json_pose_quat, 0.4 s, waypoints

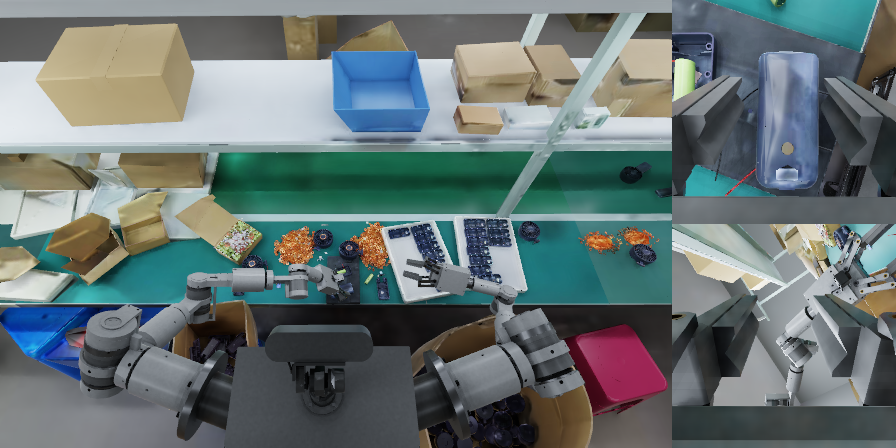R 424 -277 243, 26 97 3, -53 17 -83, 36. L 435 -51 50, 19 -45 -87, -95 -32 -4, 52. Camera -162 -30 1439, 54 1 -84, 0 -100 -1
{"right": {"position": [0.424, -0.277, 0.243], "rotation": [0.709, -0.633, 0.288, 0.117], "gripper": 0.036}, "left": {"position": [0.435, -0.051, 0.050], "rotation": [0.130, 0.783, -0.569, 0.214], "gripper": 0.052}}

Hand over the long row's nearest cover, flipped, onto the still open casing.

{"right": {"position": [0.423, -0.272, 0.240], "rotation": [0.708, -0.633, 0.289, 0.120]}, "left": {"position": [0.436, -0.051, 0.081], "rotation": [0.129, 0.782, -0.571, 0.215], "gripper": 0.058}}
